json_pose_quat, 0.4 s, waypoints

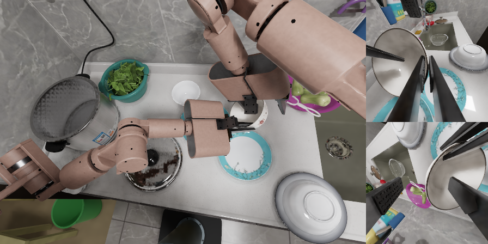R 496 -247 233, -1 -49 -87, 19 85 -48, 81. L 451 -211 195, 27 -86 -43, -96 -23 -13, 6. Camera 244 -120 684, 38 19 -91, 15 -98 -14
{"right": {"position": [0.496, -0.247, 0.233], "rotation": [0.017, 0.093, 0.963, -0.253], "gripper": 0.081}, "left": {"position": [0.451, -0.211, 0.195], "rotation": [0.283, 0.642, -0.552, 0.451], "gripper": 0.006}}

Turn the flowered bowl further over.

{"right": {"position": [0.496, -0.246, 0.233], "rotation": [0.017, 0.092, 0.963, -0.253], "gripper": 0.082}, "left": {"position": [0.409, -0.221, 0.188], "rotation": [0.410, 0.693, -0.444, 0.393], "gripper": 0.000}}
